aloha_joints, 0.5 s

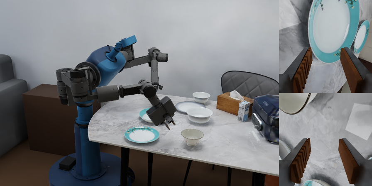R joints 44 48 -79 97 61 83, 649 -229 87, 38 38 -85, -63 -56 -53, 30. L joints -47 35 -118 77 -51 100, 450 112 100, 23 -64 -73, 24 -69 68, 30. Base. Head 0 67. Camera 999 -1646 796, -33 88 -34, 94 35 0
[-0.825, 0.615, -2.055, 1.344, -0.883, 1.744, 0.44, 0.772, 0.840, -1.371, 1.701, 1.072, 1.454, 0.45, 0.000, 0.000, 0.000, 0.000, 1.171]

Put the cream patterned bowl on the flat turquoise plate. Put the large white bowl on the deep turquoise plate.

[-0.825, 0.615, -2.055, 1.344, -0.883, 1.744, 0.43, 0.798, 0.917, -1.192, 1.611, 1.130, 1.601, 0.45, 0.000, 0.000, 0.001, 0.000, 1.169]
